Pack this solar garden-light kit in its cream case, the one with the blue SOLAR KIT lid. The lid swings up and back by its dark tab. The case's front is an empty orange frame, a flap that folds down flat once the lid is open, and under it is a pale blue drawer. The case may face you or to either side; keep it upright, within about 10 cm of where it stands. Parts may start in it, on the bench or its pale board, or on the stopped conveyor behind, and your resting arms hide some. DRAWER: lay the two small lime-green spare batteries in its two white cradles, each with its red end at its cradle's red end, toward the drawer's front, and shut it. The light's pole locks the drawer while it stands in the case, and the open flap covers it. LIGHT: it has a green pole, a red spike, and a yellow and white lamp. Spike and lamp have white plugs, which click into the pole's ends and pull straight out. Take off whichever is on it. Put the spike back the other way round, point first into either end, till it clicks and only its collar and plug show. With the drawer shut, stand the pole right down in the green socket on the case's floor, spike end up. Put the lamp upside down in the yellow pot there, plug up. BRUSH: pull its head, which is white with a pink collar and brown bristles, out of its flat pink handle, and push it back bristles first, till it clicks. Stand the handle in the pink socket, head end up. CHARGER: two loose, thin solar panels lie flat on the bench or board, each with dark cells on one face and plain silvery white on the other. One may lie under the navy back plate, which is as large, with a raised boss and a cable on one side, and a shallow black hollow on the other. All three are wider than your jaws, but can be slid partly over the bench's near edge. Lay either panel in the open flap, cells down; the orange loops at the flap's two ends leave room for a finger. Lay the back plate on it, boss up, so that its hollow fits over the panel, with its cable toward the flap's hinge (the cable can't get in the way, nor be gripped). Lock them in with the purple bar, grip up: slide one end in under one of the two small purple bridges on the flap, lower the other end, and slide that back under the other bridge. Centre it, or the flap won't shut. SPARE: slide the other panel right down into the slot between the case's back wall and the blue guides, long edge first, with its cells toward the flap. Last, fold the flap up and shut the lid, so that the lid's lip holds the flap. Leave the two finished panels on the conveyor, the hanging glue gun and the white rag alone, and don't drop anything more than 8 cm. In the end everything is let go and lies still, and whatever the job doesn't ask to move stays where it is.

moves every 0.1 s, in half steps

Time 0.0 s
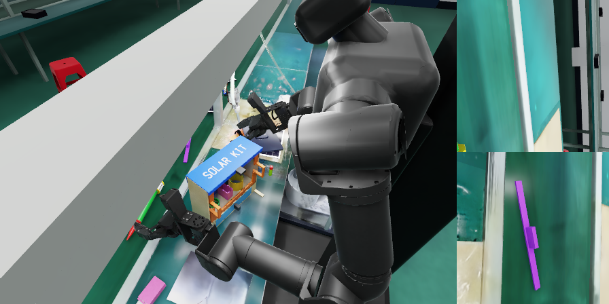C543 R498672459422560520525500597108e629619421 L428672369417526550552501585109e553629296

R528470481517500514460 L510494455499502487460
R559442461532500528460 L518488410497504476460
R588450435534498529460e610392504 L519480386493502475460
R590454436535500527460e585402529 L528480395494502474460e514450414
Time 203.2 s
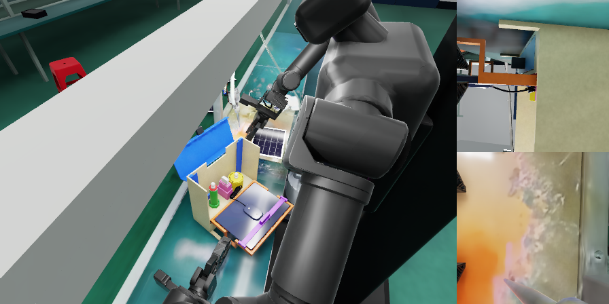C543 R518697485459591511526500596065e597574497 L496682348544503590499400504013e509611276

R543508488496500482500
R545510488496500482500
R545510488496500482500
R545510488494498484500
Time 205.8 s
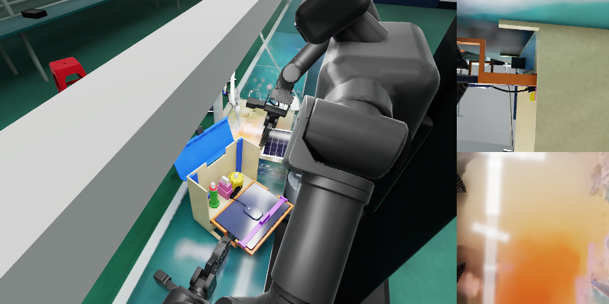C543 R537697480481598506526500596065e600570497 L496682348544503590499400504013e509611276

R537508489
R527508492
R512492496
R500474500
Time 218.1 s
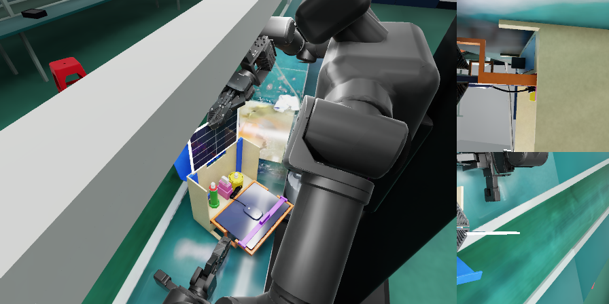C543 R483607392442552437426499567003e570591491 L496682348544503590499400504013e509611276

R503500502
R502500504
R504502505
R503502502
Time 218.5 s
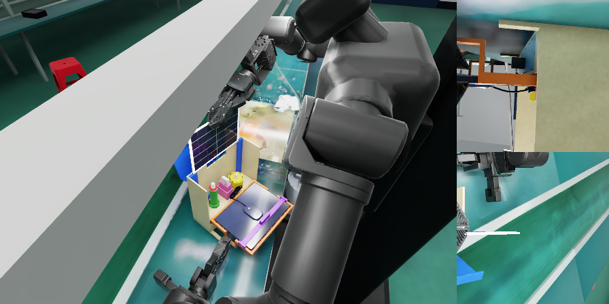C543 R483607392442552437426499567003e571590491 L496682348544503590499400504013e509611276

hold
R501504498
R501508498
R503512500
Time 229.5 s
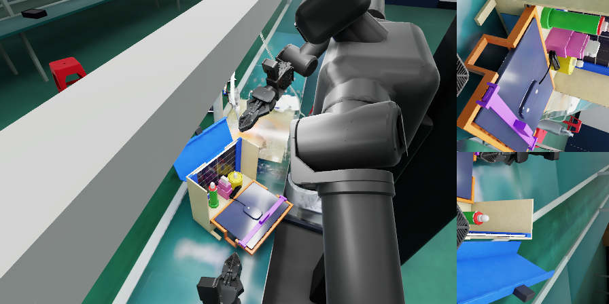C543 R505630420441536428422498563000e607560496 L503686337523526594596480482000e533606263

R494528609486496510500 L519512491510500551500
R467526599484496513500 L513510492511496554500
R431520583484496516500 L514512508509498546500
R410518576484494516500 L515512523507498535500
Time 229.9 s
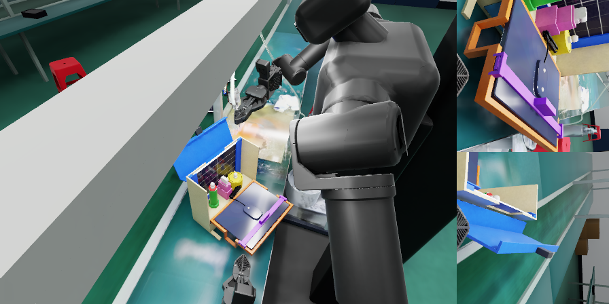C543 R499636437444523421418500558000e605572495 L508689338515526596597515481000e540614270

R433502546491498513500 L510508541506498526500
R469496520497504508500 L512508553504498518500
R492492504 L506486536505498511500
R493494503 L502468511
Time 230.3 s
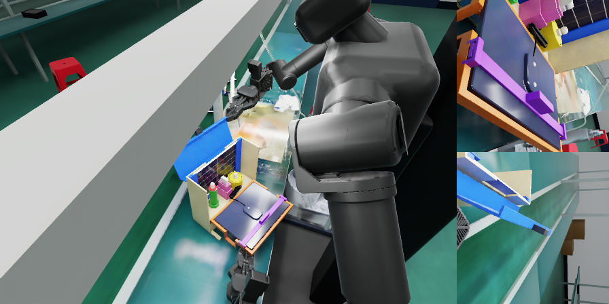C543 R494636441443518420419499558000e602581494 L510689346511524596595526483000e545617273

R495496504 L500458497503500500500
R496496502 L502442501507500500500
R496496502 L498430506509500501500
R497496500 L494420508509502501500
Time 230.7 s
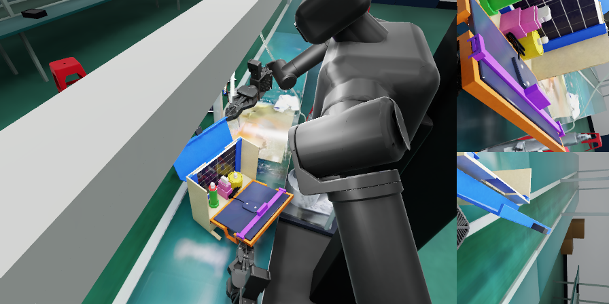C543 R493636441442518420419498558000e602581494 L510680346510522597595526484000e547611267

L487418515509502501500
L483420520510500500500
L473424528512500501500
L468428531509500501500
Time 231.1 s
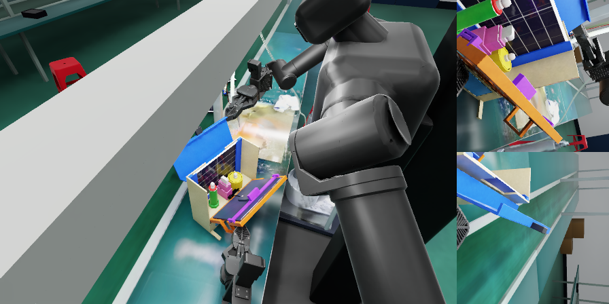C543 R493636441442518420419498558000e602581494 L505663350511516598595527485000e546603260

L459434537509500501500
L454438541510500500500
L449448545509500501500
L446454548510500503500
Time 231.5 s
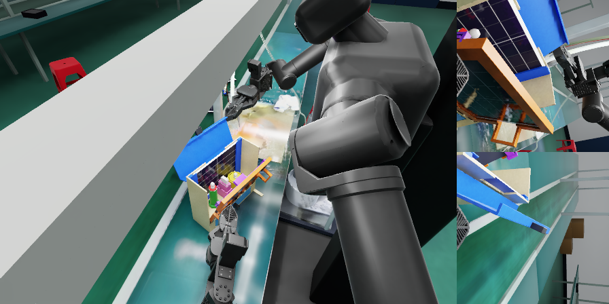C543 R493636441442518420419498558000e602581494 L496653358511510599595527487000e541602259

L448464546509500501500
L452474544507500500500
L471484526
L490492510
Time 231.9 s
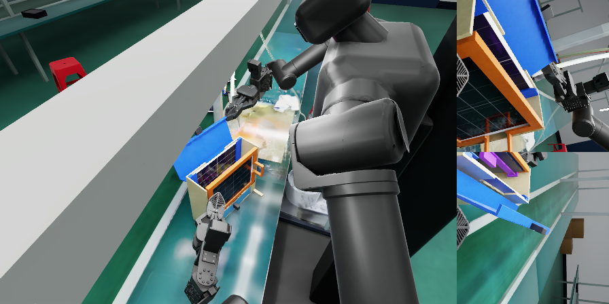C543 R493636441442518420419498558000e602581494 L489649365511506599595528488000e537605261

hold
hold
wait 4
R481506479
R461510458
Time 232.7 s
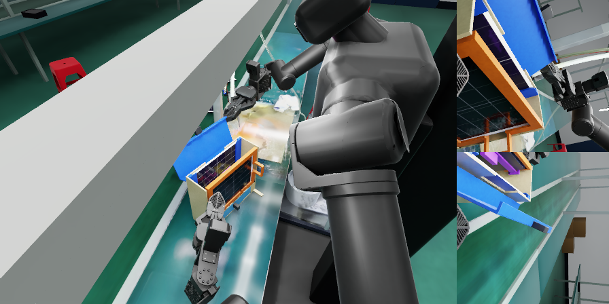C543 R490637439442518421419498559000e601583493 L489649365511506599595528488000e537605261

R461506448500498500500
R469502454
R492488467
R511476474
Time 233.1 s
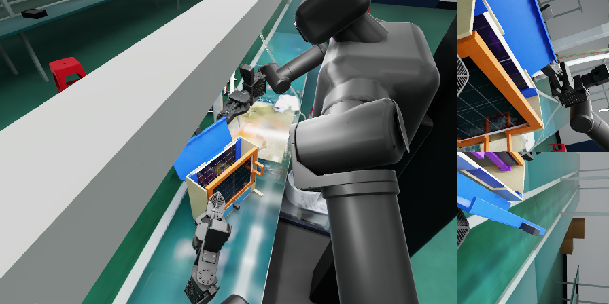C543 R486635431442518420419497558000e599586493 L489649365511506599595528488000e537605262

R530466475
R540456465
R550458457498496499500
R554466452
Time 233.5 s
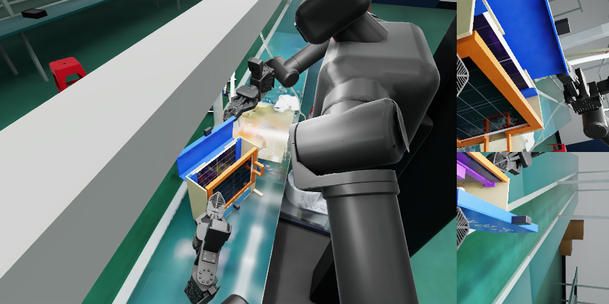C543 R493627425442518420419497558000e603576495 L489649365511506599595528488000e537605262

R544480462
R549492459
R555500453
R550504457
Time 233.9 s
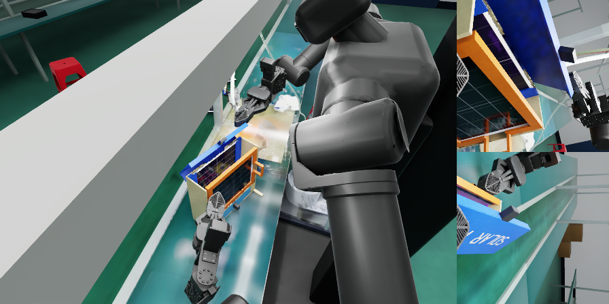C543 R502624417443518420418497558000e606570496 L489649365511506599595528488000e537605262

R548516460
R551528460
R547528462
R535530471
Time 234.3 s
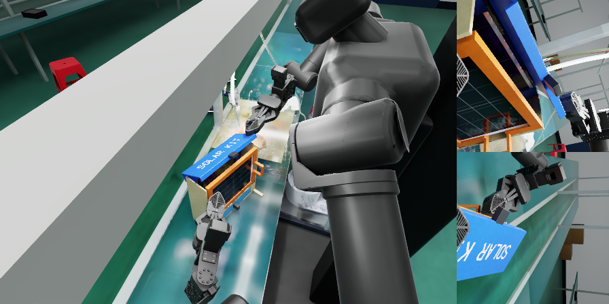C543 R510628410443518420418497557000e607570495 L489649365511506599595528488000e537605262

R526532477
R522532483
R516528487
R514522490
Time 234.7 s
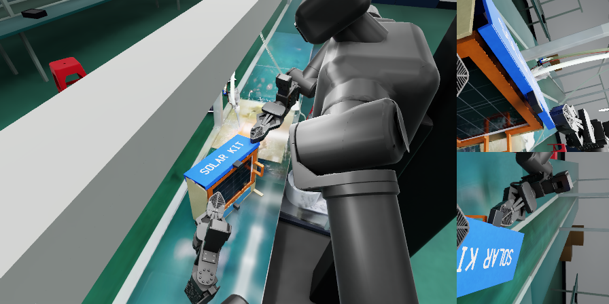C543 R514633406443518420418497557000e608573494 L489649365511506599595528488000e537605262

R511518491
R509514494
R506516495
R505518496
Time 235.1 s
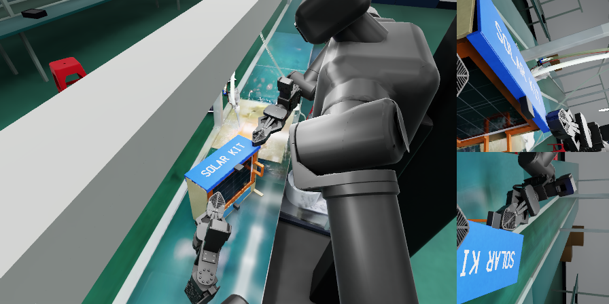C543 R515635405443518419418498557000e608575494 L489649365511506599595528488000e537605262

R507520497
R507518497500498500500
R504512498
R503508500
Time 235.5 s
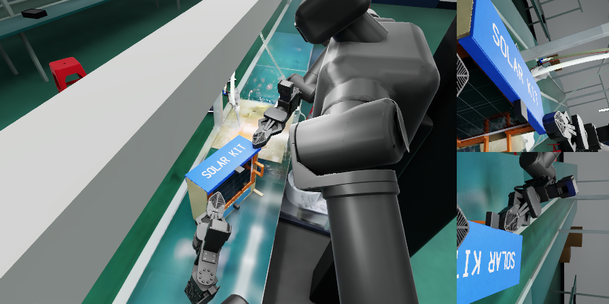C543 R516637405444517419418497557000e608577493 L489649365511506599595528488000e537605262

R503508500
R503508500
R503508500
R503508502
R502506501
R502506501
R502506501
R509484511 L512498476
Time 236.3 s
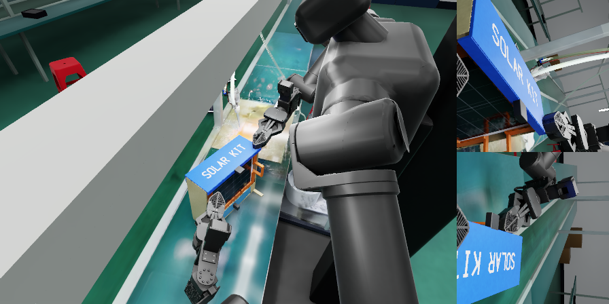C543 R516637404444517419417497556000e608577493 L489649365511506599595528488000e537605262

R513466519 L521498456
R512454518 L526506452
R505466506 L519510469
R504470505 L517508476
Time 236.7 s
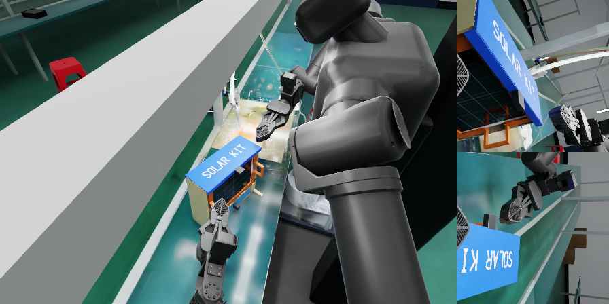C543 R519632408444519419417498556000e608568495 L492647358510505599595528489000e539601259

R504468505 L517506473
R504468505 L517508473
R502472504 L515508479
R502474504 L514506483
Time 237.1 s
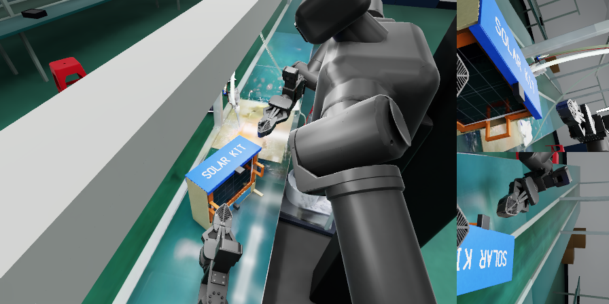C543 R520628410444519419417498556000e608563496 L494647354510505599595528489000e540600257

R500476503 L513506482
R502476501 L513506482
R502476501 L513506482
R502478501 L512506486
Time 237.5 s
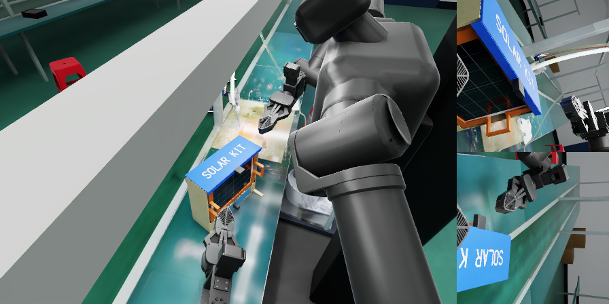C543 R521626411444519419417498556000e608560496 L495647351510505599595528489000e541598257

R498484499 L509508491
R497488498 L506506495
R498488496 L506506495
R498488496 L507506497
R498490496 L507506497
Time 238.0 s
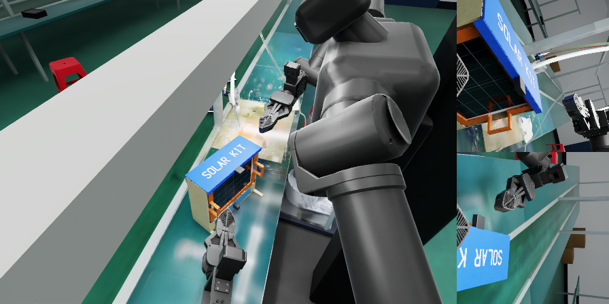C543 R521625411444519419417498556000e608559496 L496648350510506599595528489000e541598256

R498490496 L504504498
R497492498 L504502498
R498494499
hold
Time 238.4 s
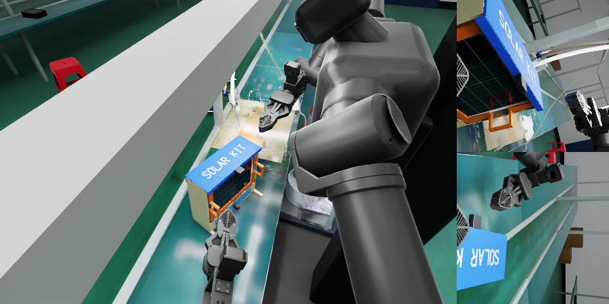C543 R520624411444518419417498556000e608559496 L497648350511506599595528488000e541598256

hold
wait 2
R500500500500500500540 L500500500500500500540
R500500500500500500540 L500500500500500500540
R500500500500500500533 L500500500500500500533
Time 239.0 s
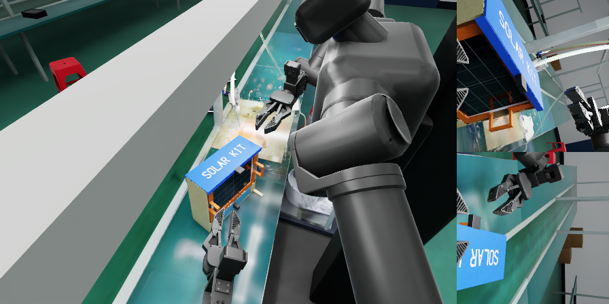C543 R520624411444518419417498556031e608559496 L496648350511506599595528488030e541598256

R500500500500500500514 L500500500500500500514
hold
hold
hold
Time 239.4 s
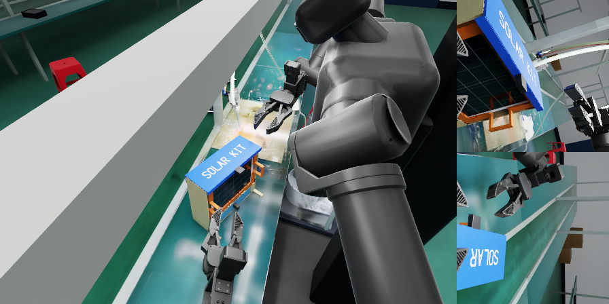C543 R520624411444518419417498556039e608559496 L496648350511506599595528488039e541598256

hold
hold
hold
hold
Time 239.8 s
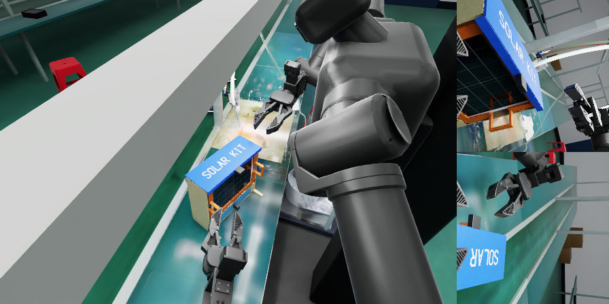C543 R520624411444518419417498556039e608559496 L496648350511506599595528488039e541598256

hold
hold
hold
hold
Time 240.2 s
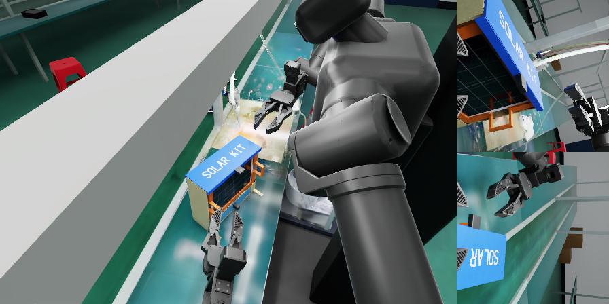C543 R520624411444518419417498556039e608559496 L496648350511506599595528488039e541598256

hold
hold
hold
hold
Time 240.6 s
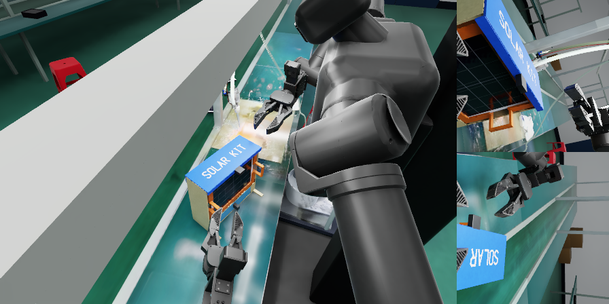C543 R520624411444518419417498556039e608559496 L496648350511506599595528488039e541598256

done
